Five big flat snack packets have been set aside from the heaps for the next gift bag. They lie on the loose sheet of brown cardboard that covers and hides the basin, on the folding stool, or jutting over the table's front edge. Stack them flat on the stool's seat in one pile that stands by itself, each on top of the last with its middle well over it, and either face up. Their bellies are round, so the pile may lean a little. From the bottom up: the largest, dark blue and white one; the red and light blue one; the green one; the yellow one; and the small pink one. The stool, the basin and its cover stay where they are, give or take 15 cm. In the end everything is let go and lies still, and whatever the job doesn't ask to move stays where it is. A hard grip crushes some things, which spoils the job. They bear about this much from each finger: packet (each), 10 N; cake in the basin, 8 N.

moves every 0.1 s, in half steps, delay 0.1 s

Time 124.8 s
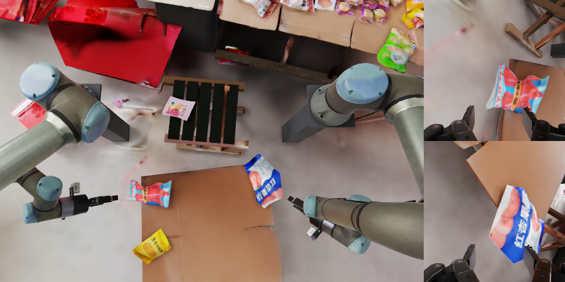C579 R589804240444571542443430543064 L394803244570570514569429513064

hold
hold
hold
hold
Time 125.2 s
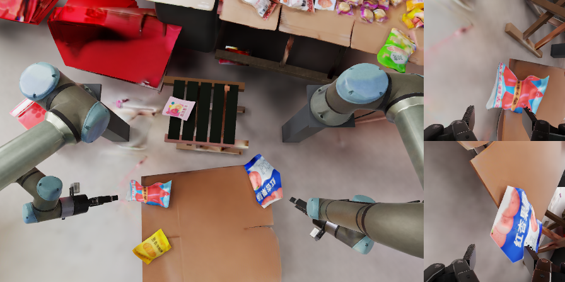C579 R589804240444571543443429542064 L394803244570570514569429513064

R498504502500500502500
R493512509507502507500
R484524520514506517500
R476532526522508524500
R471536531527508529500
R469536531529506533500
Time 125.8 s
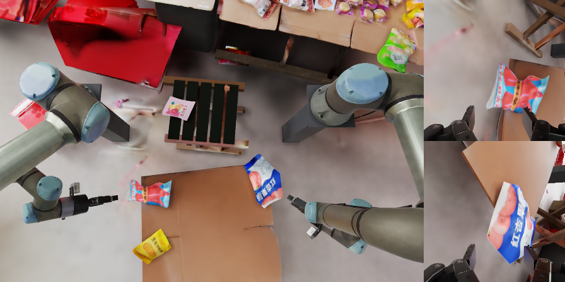C579 R585809244437557553455418535064 L394803244570570514569429513064

R469534527528502535500
R470532523526498536500
R471528515523494532500
R477524510521492528500
